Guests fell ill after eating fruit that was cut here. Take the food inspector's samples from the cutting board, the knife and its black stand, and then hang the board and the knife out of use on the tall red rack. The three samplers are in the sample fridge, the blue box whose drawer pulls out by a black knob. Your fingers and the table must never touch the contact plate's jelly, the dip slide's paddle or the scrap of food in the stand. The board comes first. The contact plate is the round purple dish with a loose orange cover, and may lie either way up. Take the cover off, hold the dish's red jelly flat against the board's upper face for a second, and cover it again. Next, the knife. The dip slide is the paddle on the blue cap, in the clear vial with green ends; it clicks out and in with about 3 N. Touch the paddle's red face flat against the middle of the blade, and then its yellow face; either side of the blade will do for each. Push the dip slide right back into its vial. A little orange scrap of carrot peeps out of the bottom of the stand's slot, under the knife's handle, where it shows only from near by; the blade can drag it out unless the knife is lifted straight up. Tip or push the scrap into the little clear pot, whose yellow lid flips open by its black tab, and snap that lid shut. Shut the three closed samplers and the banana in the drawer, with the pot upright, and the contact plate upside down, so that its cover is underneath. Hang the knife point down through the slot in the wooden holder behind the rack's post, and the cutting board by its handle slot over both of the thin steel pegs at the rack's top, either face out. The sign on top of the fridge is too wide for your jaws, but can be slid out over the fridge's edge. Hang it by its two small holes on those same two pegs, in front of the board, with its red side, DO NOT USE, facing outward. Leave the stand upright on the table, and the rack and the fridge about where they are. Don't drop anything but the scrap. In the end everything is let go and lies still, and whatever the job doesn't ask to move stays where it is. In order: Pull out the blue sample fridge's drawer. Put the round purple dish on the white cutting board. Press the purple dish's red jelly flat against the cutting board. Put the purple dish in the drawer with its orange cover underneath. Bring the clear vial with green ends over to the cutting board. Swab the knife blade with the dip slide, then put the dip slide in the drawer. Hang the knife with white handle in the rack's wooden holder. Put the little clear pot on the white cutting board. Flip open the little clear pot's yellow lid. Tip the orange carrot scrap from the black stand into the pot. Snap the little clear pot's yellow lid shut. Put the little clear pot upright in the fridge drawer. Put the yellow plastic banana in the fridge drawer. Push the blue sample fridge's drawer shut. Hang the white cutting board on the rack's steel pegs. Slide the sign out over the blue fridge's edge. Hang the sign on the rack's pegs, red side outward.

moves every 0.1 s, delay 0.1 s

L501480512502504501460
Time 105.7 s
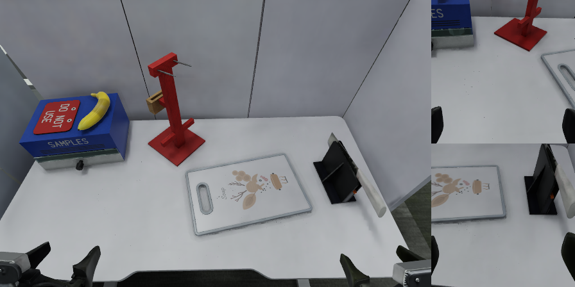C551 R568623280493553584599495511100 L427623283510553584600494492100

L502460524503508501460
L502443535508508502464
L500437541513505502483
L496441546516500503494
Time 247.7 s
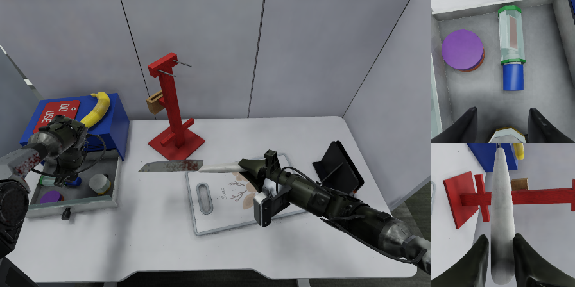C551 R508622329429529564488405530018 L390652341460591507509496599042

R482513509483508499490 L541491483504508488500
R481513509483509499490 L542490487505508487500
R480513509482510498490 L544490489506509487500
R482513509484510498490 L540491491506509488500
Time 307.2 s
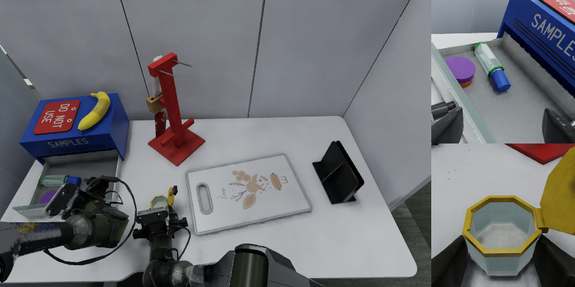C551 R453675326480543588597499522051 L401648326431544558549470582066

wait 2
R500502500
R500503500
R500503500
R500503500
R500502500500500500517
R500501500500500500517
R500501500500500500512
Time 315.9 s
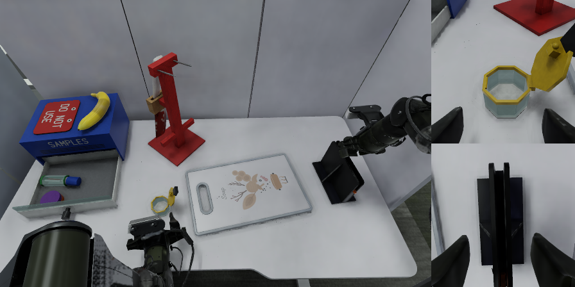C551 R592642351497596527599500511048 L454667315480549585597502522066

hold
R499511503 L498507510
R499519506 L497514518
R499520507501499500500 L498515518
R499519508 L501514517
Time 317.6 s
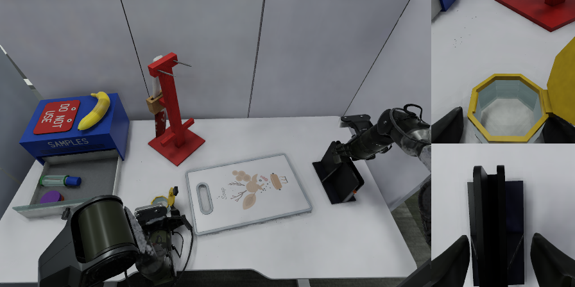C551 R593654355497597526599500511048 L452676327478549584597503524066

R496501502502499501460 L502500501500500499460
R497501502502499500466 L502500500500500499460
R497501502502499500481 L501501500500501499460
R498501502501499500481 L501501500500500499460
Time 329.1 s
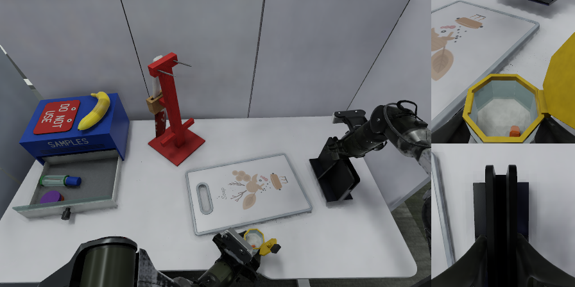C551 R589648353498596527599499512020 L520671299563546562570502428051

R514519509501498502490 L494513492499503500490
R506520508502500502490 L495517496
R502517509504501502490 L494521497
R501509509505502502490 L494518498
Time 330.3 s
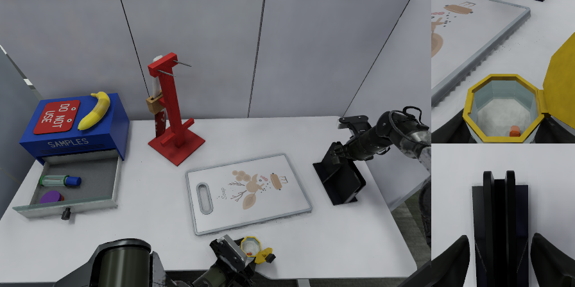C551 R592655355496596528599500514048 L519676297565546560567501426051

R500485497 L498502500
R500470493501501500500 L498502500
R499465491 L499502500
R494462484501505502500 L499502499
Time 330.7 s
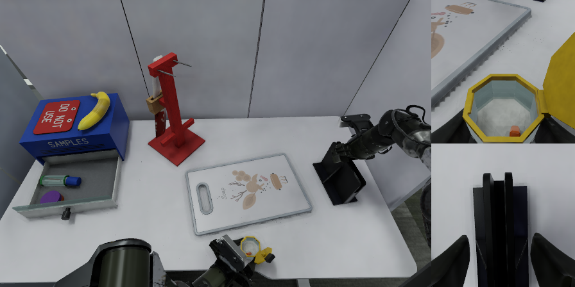C551 R592652354496596529599501513048 L519676297565546560567501426051

R488464476501509505500 L499502499
R484466472502512506500 L499502499
R479472468502513508500 L499502499
R476476465502514509500 L499502499
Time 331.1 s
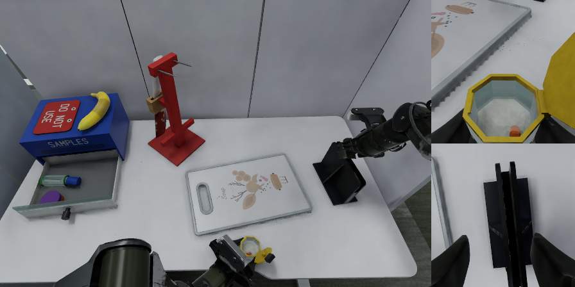C551 R589639347495594533600505502048 L519676297565546560567501426051

R476481468501513508500
R474483468501513509500 L499502499
R473484466502514510500
R475487468501512510500
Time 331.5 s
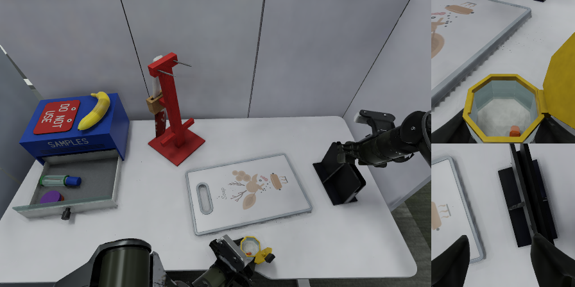C551 R582634337492593537598514487048 L519676297565546560567501426051

R474489467501513511460
R473491465501513511460
R475493467501512510465
R474496467500512511484
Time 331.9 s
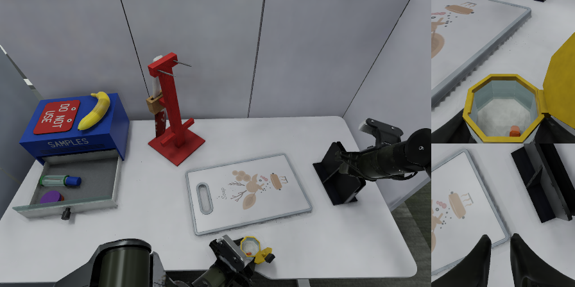C551 R576631328488591540594524475008 L519676297565546560568501426051

R473498466500512512500
R475499467500511512500
R475502467499510512500
R474505466498510512500
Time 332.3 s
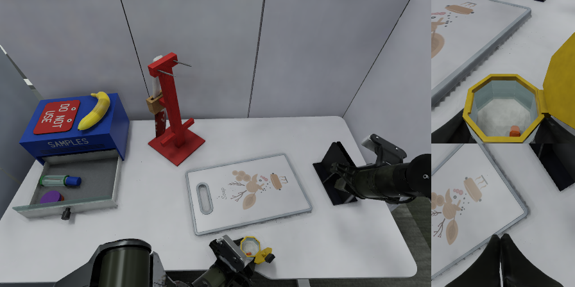C551 R567631317482588543585536462000 L519676297565546560568501426051

R473507466497509512500
R474511465496509513500
R474513465495508513500
R474515465494507513500
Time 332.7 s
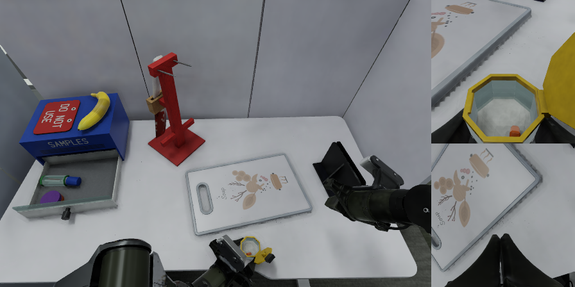C551 R560634307476587543577544453000 L519676297565546560568501426051

R474518465492506512500
R475520466490505511500
R476521467489504510500
R477523468487503508500
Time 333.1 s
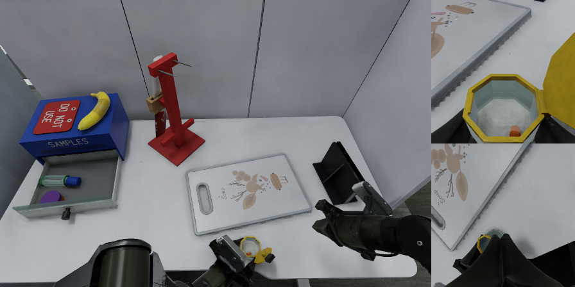C551 R551641295466587535566549443000 L519676297565546560568501426051

R478525468484502507500
R483520475486502505500
R484520476484501503500
R484522477482500501500
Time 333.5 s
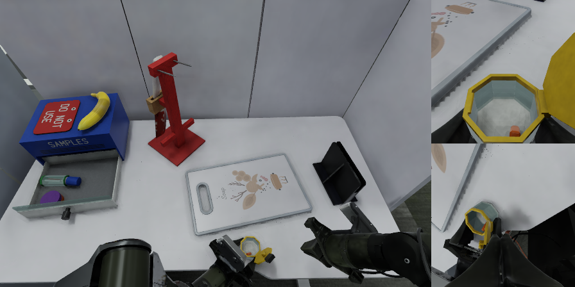C551 R545647287461589525562545436000 L519676297565546560568501426051

R488518482485500500500
R490516484485500499500
R491515485485499498500
R491515485485499498500
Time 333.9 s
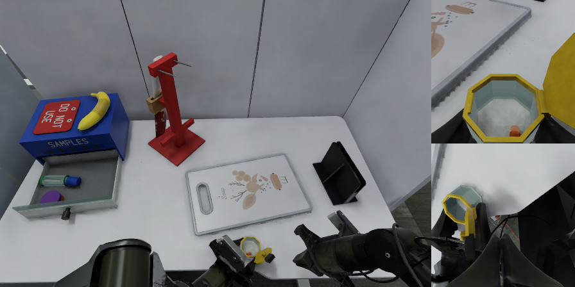C551 R541652282461591510562534430000 L519676297565546560568501426051

R494511488489499498500
R495509490491499498500
R496508490491499497500
R496508491491499497500
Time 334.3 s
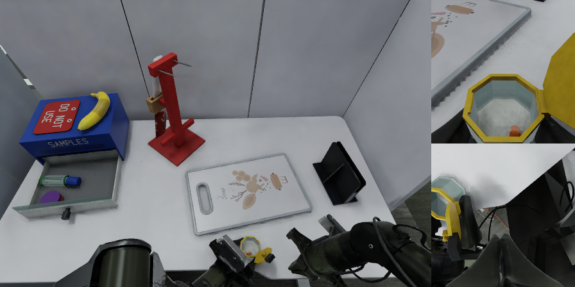C551 R539656278463593497564524427000 L519676297565546560568501426051

R496507491492499497500
R496506492492499497500
R496506493492499498500
R496504495494500498500
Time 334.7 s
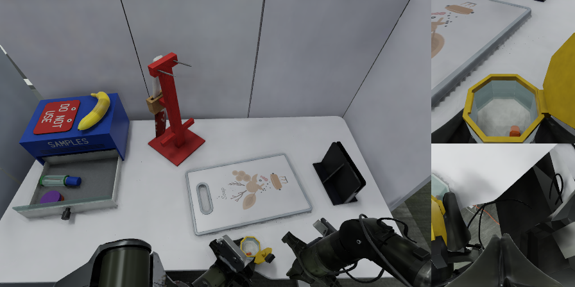C551 R538659276466593489565515426000 L519676297565546560568501426051

R497502496496500499500
R498500498
hold
hold
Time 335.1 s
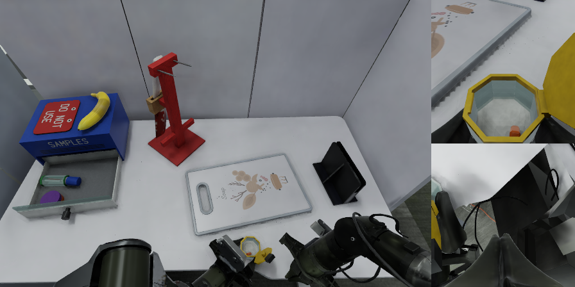C551 R537660275466593487565513425000 L519676297565546560568501426051

hold
hold
hold
hold
hold
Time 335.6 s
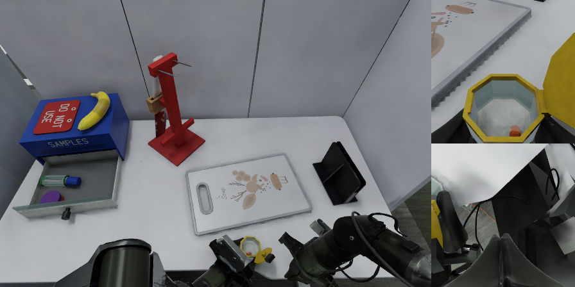C551 R537659275466593487565513425000 L519676297565546560568501426051

R490498511
R480496522
R476496526
R474496529
R473496530
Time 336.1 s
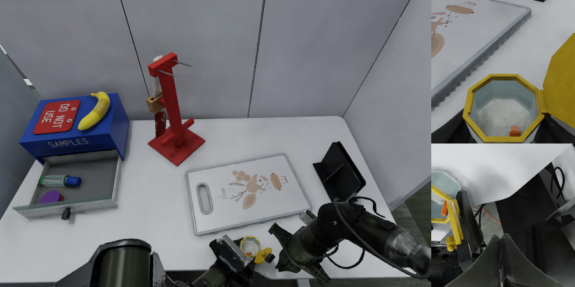C551 R531659282467593484566511426000 L519676297565546560568501426051

R475496528
R474501529
R473506530
R480506522
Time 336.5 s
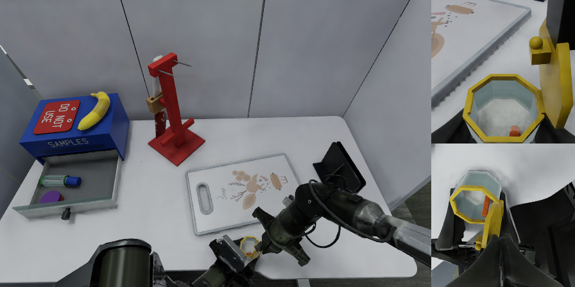C551 R522659292468593484566510426000 L519676297565546560568501426051

R485512517
R488519513
R492522509
R495520506
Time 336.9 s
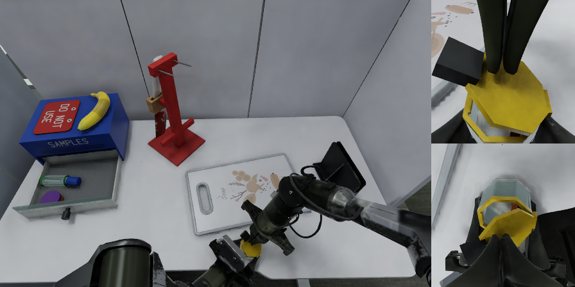C551 R518663296468593484565509424000 L519676297565546560568501426051

R498518503
R501518499
R502515498
R503510498
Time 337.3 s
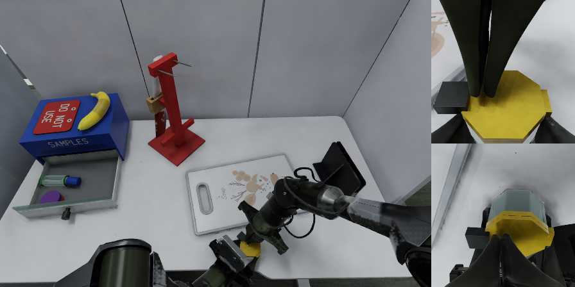C551 R516667298466593485564512424000 L519676297565546560568501426051

R504510497
R505510497
R505501497
R505491497
R505483497
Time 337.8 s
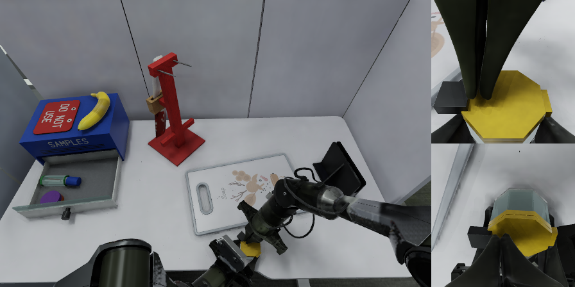C551 R516668298465593485564512424000 L519676297565546560568501426051

R504475498
R504480497
R504488497
R504495497
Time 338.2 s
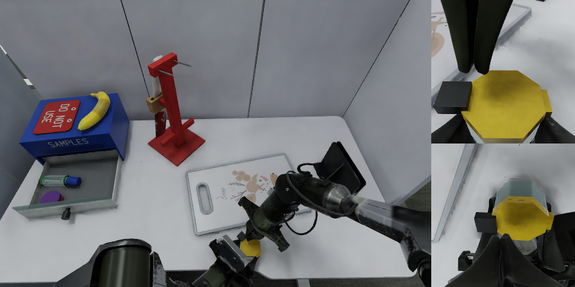C551 R516662298466593485564512424000 L519676297565546560568501426051

R503496498
R503496498
R503496498
R502497499
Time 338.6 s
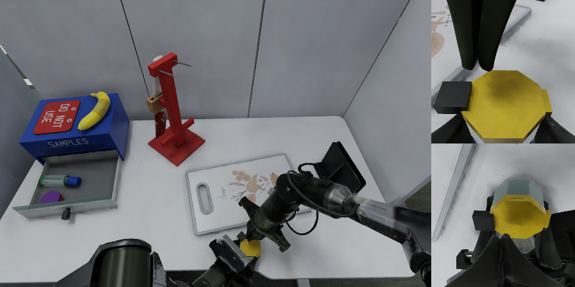C551 R517662298466593485564511424000 L519676297565546560568501426051

R501499499
hold
hold
hold
R505488508503498499500 L500500501500500500517
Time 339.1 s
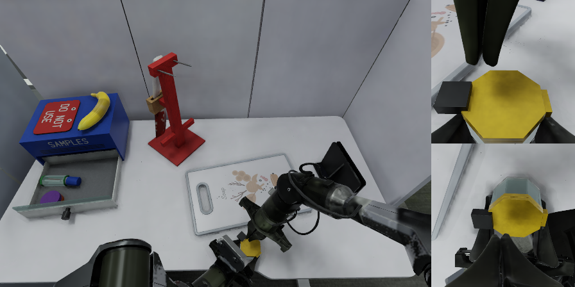C551 R517661297467593485565511425000 L519676297565546560568501426051

R510477516506496498500 L500500501500500500517
R510476517506495497500 L500500501500500500515
R516483525507494495500 L494489494
R520491532508492493500 L486481487
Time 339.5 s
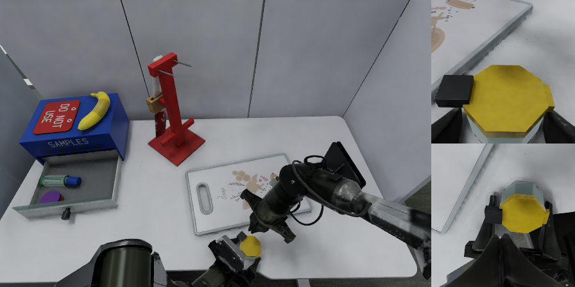C551 R519655302469594489569514429000 L518677296564547560568501427067

R521496532508492493500 L484477485
R522499534509490492540 L483471488500502500500
R523500536508489491540 L485465491500504500500
R520500533507490492539 L488467494500505501500
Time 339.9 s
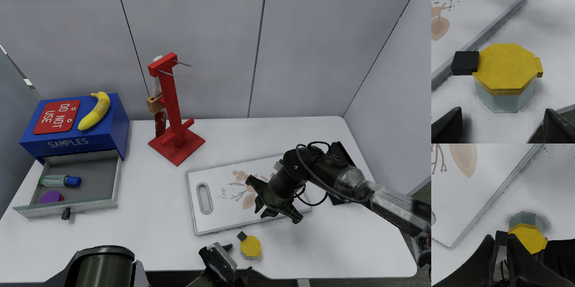C551 R526652313478597497577516438030 L510674290563554556565503424067

R521500534507490490519 L490470496499508503500
R523500535507489489506 L491471499498511506500
R521501531506490490500 L493474502499510505500
R522500533506489490500 L495475502500512506500
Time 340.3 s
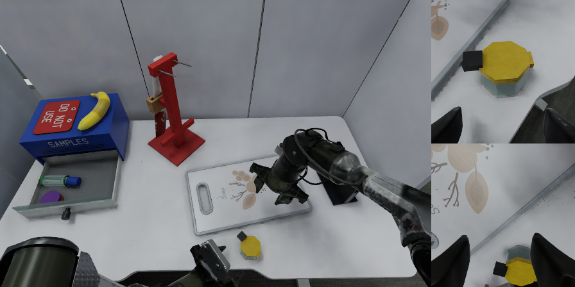C551 R532650324488599504584512448048 L505668287563563546556504418067

R523500535506489489500 L496475503501513506500
R520500531505490490500 L498477503502512505500
R521500533505490489500 L501477505503513505500
R523500535504489487500 L504476507503514505500
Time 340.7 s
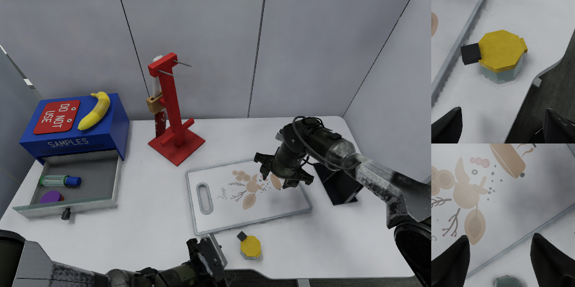C551 R538649334497599510590507458048 L501666285561572535543507410067

R520501531503490489500 L506476508504513503500
R514502519502494493500 L507476509504514505500
R508503508500497496500 L507477510505516506500
R504504503 L509477511506519508500
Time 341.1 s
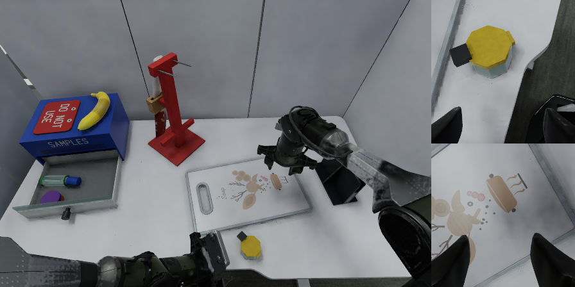C551 R542649342505599513594500465048 L501664285557579523526510404067

R503504502 L510478512506520508500
R502504502 L511479513506520509500
R502504502 L511481513505521509500
R502503502 L512485513505520510500
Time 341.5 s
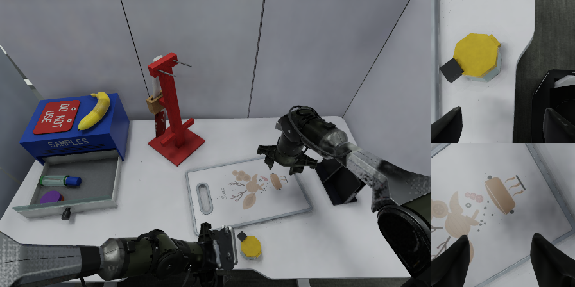C551 R543649342506599513594499465048 L502661285551585513504513401067

R502502501 L512488513505521510500
L513489514505520510500
L514490515505520509500
L516490516504520509500
